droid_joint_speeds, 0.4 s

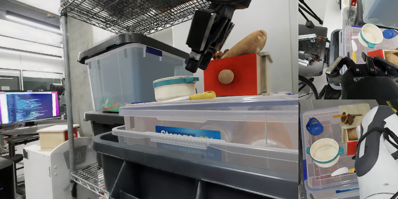R joints -4 10 -19 -103 38 102 49, 589 -93 326, 13 54 -83, 98 4 18, 49. Camera 273 -235 269, 75 66 -2, 66 -75 -5

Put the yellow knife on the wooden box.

[0.04, 0.07, 0.01, -0.02, -0.03, 0.08, 0.04, 0.48]
